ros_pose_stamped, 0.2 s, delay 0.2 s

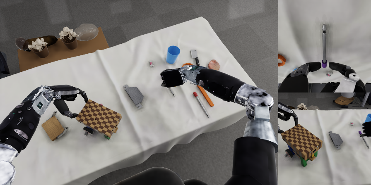R 465 -307 31, 52 2 -85, -3 100 1, 15, tips 27 24 142, 16 61 140, 2 26 75, -14 30 76, -32 34 79. L 448 95 115, -50 -39 -77, 62 -79 0, 52, tips -16 10 142, -6 85 138, 6 33 70, 22 35 69, 39 39 69. Camera 125 -7 764, 41 -18 -89, -39 -92 1
right_pose: {position: {x: 0.4650, y: -0.3068, z: 0.0315}, orientation: {x: -0.015, y: 0.962, z: 0.008, w: 0.273}}
right_gripper: {position: 0.0153}
right_thumb: {thumb_x: 0.0270, thumb_y: 0.0238, thumb_z: 0.1417}
right_index: {index_x: 0.0160, index_y: 0.0612, index_z: 0.1400}
right_middle: {middle_x: 0.0018, middle_y: 0.0264, middle_z: 0.0746}
right_ring: {ring_x: -0.0144, ring_y: 0.0297, ring_z: 0.0761}
right_little: {little_x: -0.0317, little_y: 0.0335, little_z: 0.0787}
left_pose: {position: {x: 0.4477, y: 0.0946, z: 0.1153}, orientation: {x: 0.890, y: 0.306, z: -0.320, w: 0.110}}
left_gripper: {position: 0.0525}
left_thumb: {thumb_x: -0.0156, thumb_y: 0.0099, thumb_z: 0.1424}
left_index: {index_x: -0.0060, index_y: 0.0851, index_z: 0.1376}
left_middle: {middle_x: 0.0057, middle_y: 0.0330, middle_z: 0.0695}
left_ring: {ring_x: 0.0221, ring_y: 0.0346, ring_z: 0.0686}
left_little: {little_x: 0.0387, little_y: 0.0388, little_z: 0.0695}

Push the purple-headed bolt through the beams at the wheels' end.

right_pose: {position: {x: 0.4667, y: -0.3079, z: 0.0198}, orientation: {x: -0.016, y: 0.962, z: 0.005, w: 0.274}}
right_gripper: {position: 0.0223}
right_thumb: {thumb_x: 0.0270, thumb_y: 0.0241, thumb_z: 0.1415}
left_pose: {position: {x: 0.4478, y: 0.0948, z: 0.1152}, orientation: {x: 0.890, y: 0.307, z: -0.320, w: 0.110}}
left_gripper: {position: 0.0578}
left_thumb: {thumb_x: -0.0156, thumb_y: 0.0103, thumb_z: 0.1423}
left_index: {index_x: -0.0059, index_y: 0.0843, index_z: 0.1376}
